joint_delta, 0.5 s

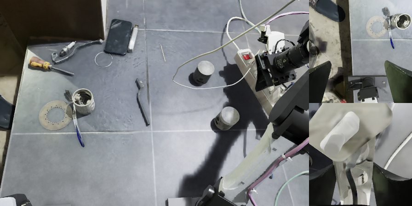R joints -34 123 106 -67 -13 -49, 353 -454 80, 21 13 -97, 27 -96 -7, 52. L joints 12 85 109 -88 6 11, 272 275 303, 45 -2 -89, 0 -100 1, 87. Camera -3 -3 711, 42 -13 -90, -6 -99 12

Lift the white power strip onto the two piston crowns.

R589346424492517586459
